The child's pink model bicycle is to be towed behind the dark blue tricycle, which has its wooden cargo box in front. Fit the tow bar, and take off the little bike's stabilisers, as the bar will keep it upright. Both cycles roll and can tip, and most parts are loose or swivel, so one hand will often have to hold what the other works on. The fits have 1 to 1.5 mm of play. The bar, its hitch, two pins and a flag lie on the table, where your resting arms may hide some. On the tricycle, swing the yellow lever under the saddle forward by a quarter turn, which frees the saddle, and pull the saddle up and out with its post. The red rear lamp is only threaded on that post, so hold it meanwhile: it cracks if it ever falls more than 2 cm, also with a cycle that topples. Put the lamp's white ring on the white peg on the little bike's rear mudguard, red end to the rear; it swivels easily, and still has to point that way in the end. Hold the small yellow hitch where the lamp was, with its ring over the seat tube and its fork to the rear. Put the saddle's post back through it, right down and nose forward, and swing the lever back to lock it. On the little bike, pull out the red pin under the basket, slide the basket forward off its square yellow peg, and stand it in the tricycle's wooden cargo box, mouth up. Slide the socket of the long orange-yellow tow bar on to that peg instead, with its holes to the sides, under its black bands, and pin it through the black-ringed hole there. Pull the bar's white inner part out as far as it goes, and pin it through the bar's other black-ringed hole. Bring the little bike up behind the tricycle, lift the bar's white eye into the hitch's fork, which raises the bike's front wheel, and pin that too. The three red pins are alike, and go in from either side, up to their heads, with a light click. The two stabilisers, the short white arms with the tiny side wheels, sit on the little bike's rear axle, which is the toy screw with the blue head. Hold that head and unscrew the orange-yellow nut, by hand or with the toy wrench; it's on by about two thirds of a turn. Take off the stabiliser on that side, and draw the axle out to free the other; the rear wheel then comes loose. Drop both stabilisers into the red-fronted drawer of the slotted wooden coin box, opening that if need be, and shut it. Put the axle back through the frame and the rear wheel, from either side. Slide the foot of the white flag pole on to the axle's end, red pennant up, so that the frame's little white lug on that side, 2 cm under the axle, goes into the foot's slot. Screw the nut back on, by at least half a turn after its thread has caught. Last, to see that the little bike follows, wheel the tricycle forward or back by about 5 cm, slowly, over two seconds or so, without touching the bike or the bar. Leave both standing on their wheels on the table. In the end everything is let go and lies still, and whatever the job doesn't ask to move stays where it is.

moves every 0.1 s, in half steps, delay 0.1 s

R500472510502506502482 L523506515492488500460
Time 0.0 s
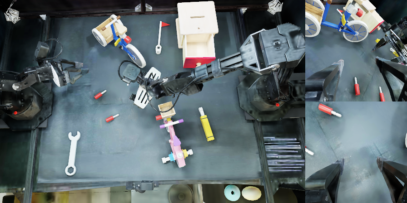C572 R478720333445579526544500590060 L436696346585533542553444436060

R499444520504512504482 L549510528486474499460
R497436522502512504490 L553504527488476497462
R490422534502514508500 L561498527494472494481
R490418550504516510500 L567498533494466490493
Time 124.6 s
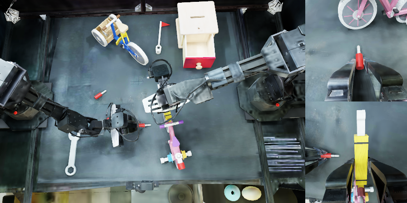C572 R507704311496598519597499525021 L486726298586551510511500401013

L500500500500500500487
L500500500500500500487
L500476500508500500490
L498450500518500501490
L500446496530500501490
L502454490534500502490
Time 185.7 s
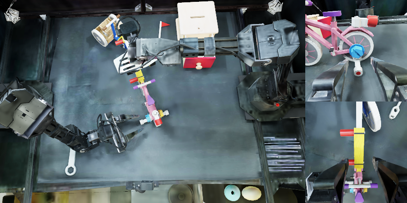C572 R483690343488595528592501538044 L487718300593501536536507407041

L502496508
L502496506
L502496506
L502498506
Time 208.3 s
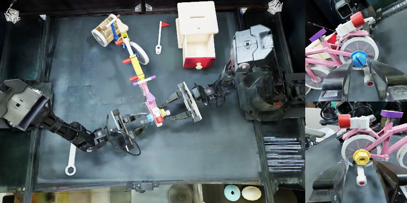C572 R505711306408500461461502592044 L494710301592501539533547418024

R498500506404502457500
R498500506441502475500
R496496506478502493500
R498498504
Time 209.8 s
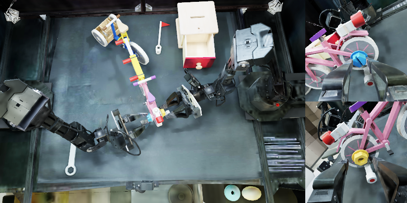C572 R505711307407500462468554578044 L494710301592501539534547418024

R498502498500498500460
R498502500500500498470
R498500498500500500479
R498500498500500500479
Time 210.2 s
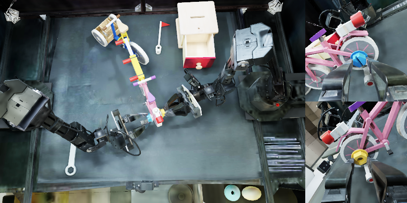C572 R505711307408500462468554578022 L494710301592501539533547418024

R500500496500498500479
R500500498537500516490
R500500498573500531490
R502500498594500540490
R500498498598500541490
R502498500598500541490
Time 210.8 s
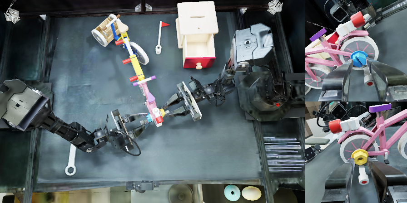C572 R505711307408500462462507592022 L494710301592502539534547418024

R502498500598500541490
R502498500561500527490
R502500500524500511490
hold
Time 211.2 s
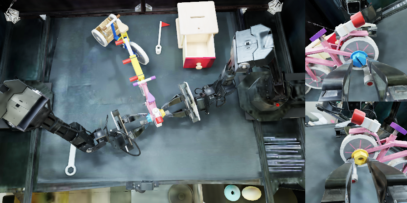C572 R505711307408500462466454582022 L493710301592502539534547418024

hold
R502500500498502500524
R502500500498502500524
R502500500498502498520
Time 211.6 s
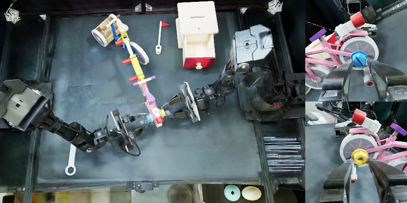C572 R505711307407500462467453582033 L494710301592501538533547418024

R504500494
R504502496
hold
hold
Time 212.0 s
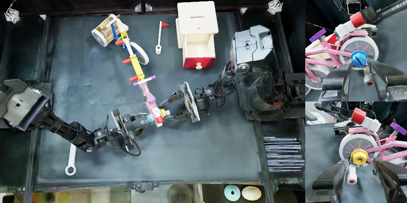C572 R505711307407500463467453582045 L494710301592501538533547418024

R502500500463498484500
R502498500427500469500
R500498500406500460500
R498496504404502459500
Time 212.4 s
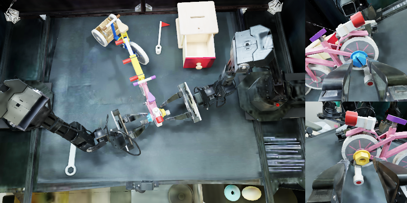C572 R505711306408500461462485591045 L494710301592501539534547418024

R498496506404502459500
R498496508404502459500
R498496510441502475500
R495496512478502493500
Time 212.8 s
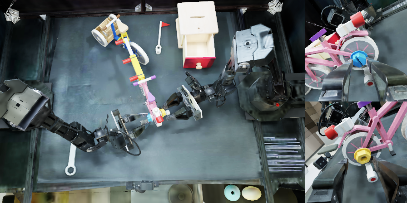C572 R506711305408501461467549581045 L494710302592501539534547418024

R496496508
R496498508
R496498508
R496498508
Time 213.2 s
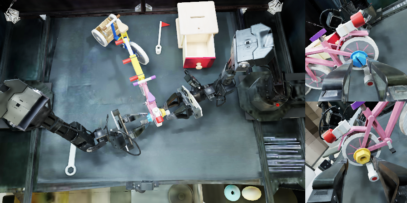C572 R506711306408501461468554578045 L494710302592501539534547418024

R496500508
hold
hold
hold
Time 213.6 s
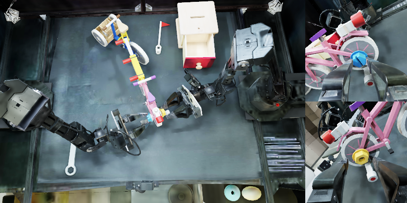C572 R506711306408500462468554578045 L494710302592501539534547418024

hold
hold
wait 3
R500498500500500500460
R500500500500500500460
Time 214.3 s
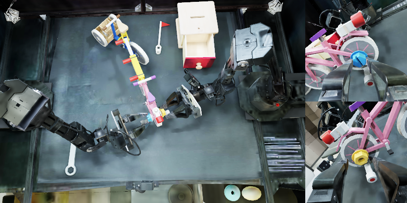C572 R505711307408500462468554578038 L494710302592501539534547418024

R502500500500500498469
R500500498500500500479
R500498498500500500479
R500496498500500500479
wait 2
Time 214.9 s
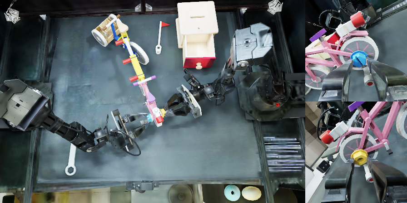C572 R505711307408501462468553578022 L494710301592501539533547418024

R500498498514500507490 L500500502486500495490
R502500498525500511490 L500500502473500489490
R502498498535500516490 L502500502463500484490
R502498498537500516490 L502498502461500484490
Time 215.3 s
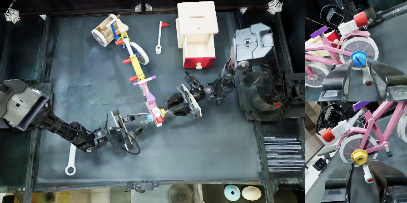C572 R505711307408501462466543583022 L494710301592501539536537414024

R502498500537500516490 L500498502463500484490
R500496500535500518490 L500498502463500484490
R502496502537500518490 L500498504463500484490
R502498500537500518490 L500496504463500484490
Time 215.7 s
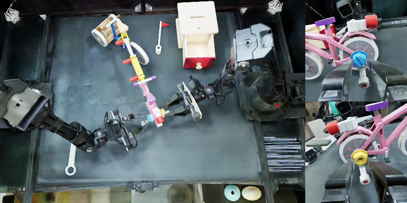C572 R505711307408501462463519591022 L494710301592502539539511408024

R500498500535500518490 L500498504463500484490
R502498500535500516490 L500496504463500484490
R500498500535500516490 L500498504463500484490
R500498500537502516490 L500498504463500484490
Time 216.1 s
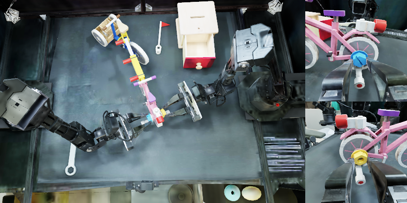C572 R505711307408500462462493592022 L494710301592502539539484409024

R502500500537502516490 L498498504465502486490
R500498500537500516490 L498498504465502486490
R502498500535500516490 L500498504465502484490
R502500498535500516490 L500498504465500484490
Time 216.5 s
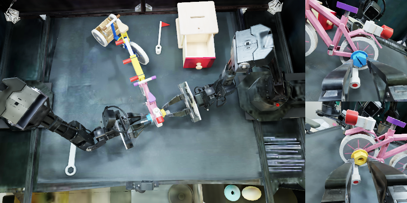C572 R505711307407501462464467587022 L494710301592502539536459416024

R500498500522500511490 L500498504478500491490
R500498500508500504490 L498498502492500498490
hold
L498498504
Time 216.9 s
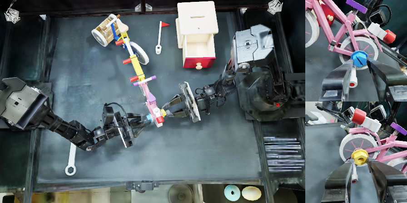C572 R505711307407500462466453582022 L494710301592502539534447422024

L498500504
L500498504
L498500504
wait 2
L500502504
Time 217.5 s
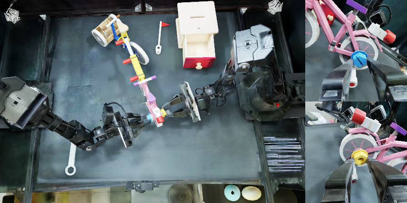C572 R505711307407500462466453582022 L494709301592502539534447423024

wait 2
R506502502
R512502505
R516502505
R518504509
R520504509
R522506509
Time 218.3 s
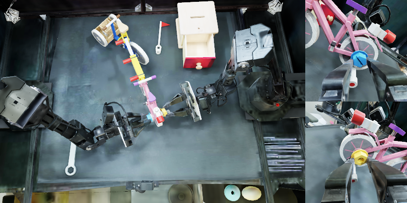C572 R506710307408499462467454582022 L494709302592502539534447423024

R518508507
R512508509
R508510504
R508510506
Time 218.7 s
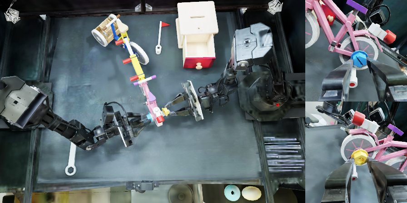C572 R508710308408498461467454582022 L494709302592502539534447423024

R508510506
R508508504
R506506504
R502504502
hold
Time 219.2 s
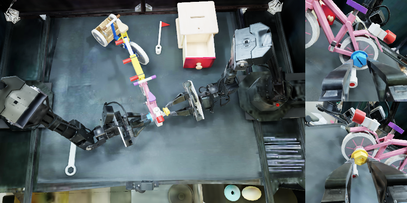C572 R509711308408499462466454582022 L494709302592502539534447423024

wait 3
R520502509
R535502516
R541500518493504488490 L500500500514500505490
R539500516487506475490 L498502498527502511490
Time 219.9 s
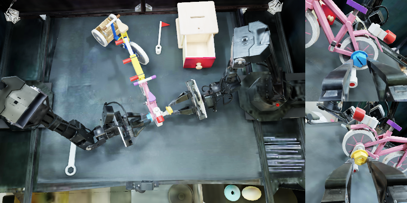C572 R512712310407501463466454582022 L494709302592502539535448422024

R534498508482506467490 L498500498537502514490
R528496505480508465490 L498498498539502514490
R526498503478512465490 L498498498539502514490
R526502499478514465490 L498498496539502516490
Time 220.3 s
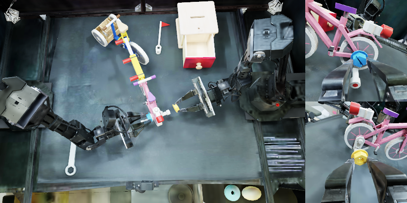C572 R518712312407515466463472588022 L494710302592502539537469413024

R526502491476512467490 L496498496537502516490
R525502487476512467490 L496498496537502516490
R523502487473512469490 L496506496533502514490
R521502485473512469490 L494518496531502513490
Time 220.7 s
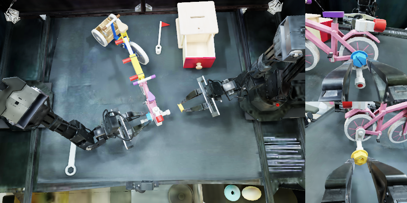C572 R523713312409530471467494594022 L494710302592501539539494408024

R519502483473514471490 L492534500520502507490
R519502481473514471490 L492544502510502502490
R517502477471514471490 L494530502
R517500479471516473490 L498512500
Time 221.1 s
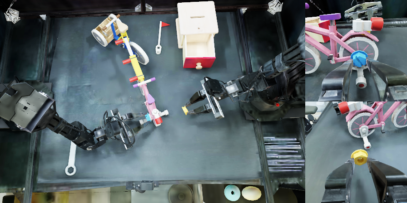C572 R527713309413542472477517596022 L492716303592502539538507408024

R515498477473518473490
R513498477473518473490
R511498476473518473490
R503492476473518475490 L500498496
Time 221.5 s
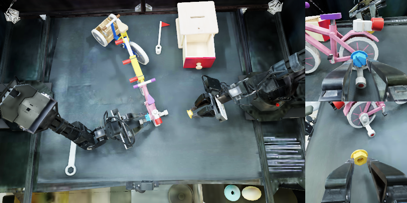C572 R532715306419553474494536593022 L492717303592502538538507408024

R499488472475518475490 L500498496
R502488468479516473490
R504486462493504472490
R506486458507494470490
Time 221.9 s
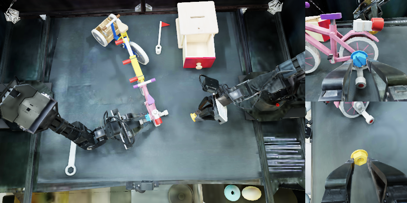C572 R535716303428564475513548587022 L492716303592501538538506408024

R502486464511490476490
R501488470511492480490
R499490476509496482490
R499490476511496482490
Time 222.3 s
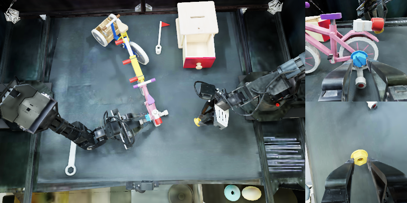C572 R539717299441577477518540590022 L492716303592501538538506408024

R499492474507504478490
R499496474503510472490
R497496476499520470490
R495496476497526470490
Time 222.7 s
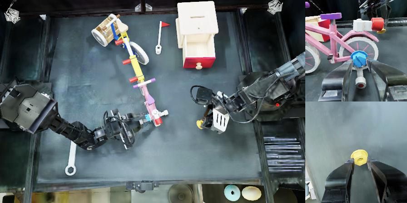C572 R541718297454587483529533590022 L492716303592501538538506408024

R497496476497528472490
R495498478497528472490
R495500480497530474490
R493500482499532474490
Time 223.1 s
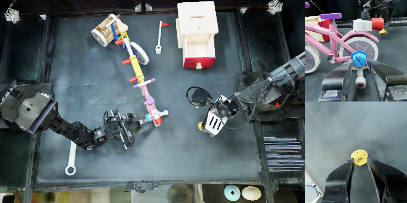C572 R543721296469595490552526582022 L492716303592501538538506408024

R493500482501532474490
R491500482501530474490
R489500483503530476490
R489502485505532476490
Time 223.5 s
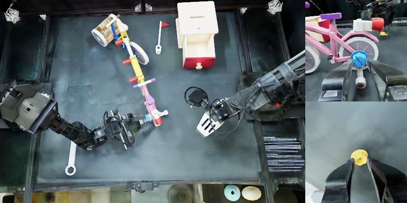C572 R545723295486599496571513569022 L492716303592501538538506408024

R489502487505532476490
R489502487505532476490
R484502489503522486490
R484504491500510494490
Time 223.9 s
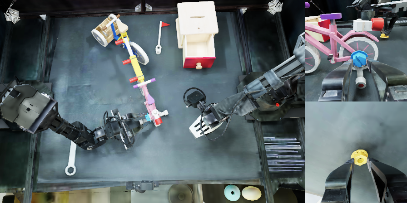C572 R546725294501600501584498554022 L492716303592501538538506408024

R482500491
R480502491
R480504491
R482506491
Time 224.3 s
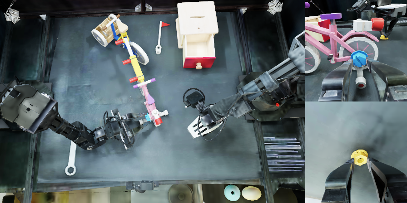C572 R546727294504600501585496552022 L492716303592501538538506408024

R480504491
R480504491
R480504491
R480504491
R480504491
R480504493
R480504491
R480504491
R480504491500500506519
R482504491500500504519
R482502491500500504516
R488496493
R486492493
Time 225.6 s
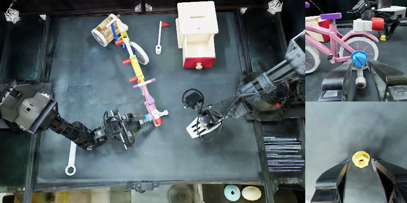C572 R545728294504600501586496552040 L492716303592501538538506408024

R490494494
R496496496
R498474500500496504500
R496450498500492506500
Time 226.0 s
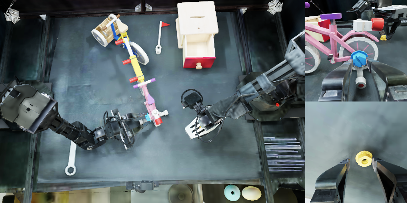C572 R544727294502600501586497551040 L492716303592501538538506408024

R494446498497478514500
R494456498497466520500
R494468500497460524500
R502478502499458524500
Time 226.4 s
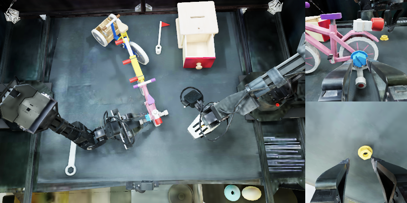C572 R542719293494600500578505562040 L492716303592501538538506408024

R498484506501458524500
R496486508503458524500
R491488512505458524500
R491490512505458522500
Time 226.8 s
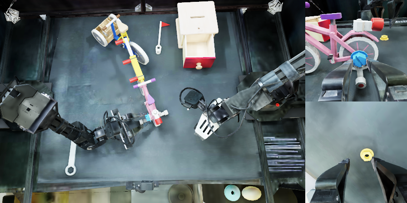C572 R540716294479598497559515579040 L492716303592501538538506408024

R489496512509458522500
R485498515511460523500
R483500517511458521484
R485502519513458521484
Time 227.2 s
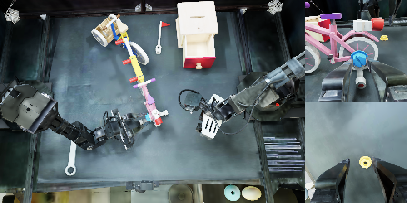C572 R537714295466594495534518592037 L492716303592501538538506408024

R483504521513462521491
R483504521515462521500
R481506523517462519500
R481508525517462519500
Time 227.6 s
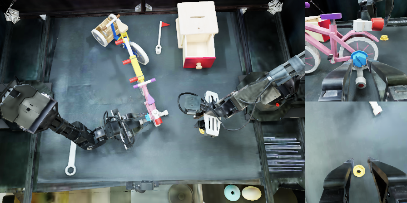C572 R533714298456590493508512599025 L492716303592501538538506408024

R477508527517464521500
R473510531515464523500
R458514538503480526500
R446520547491498528500
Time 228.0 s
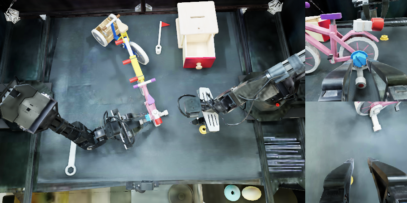C572 R528714302446583490485502599025 L492716303592501538538506408024

R456520540487506521500
R461522530489502518500
R463522520489500518500
R463524520491500516500
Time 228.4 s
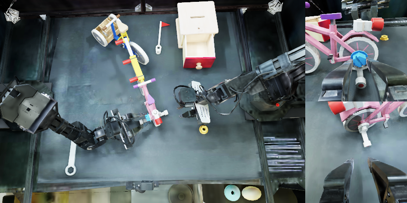C572 R519716308434574485485506599025 L492716303592501538538506408024

R473520519491502512500
R479518513500494510500
R482516507507486512500
R486516505510482510500
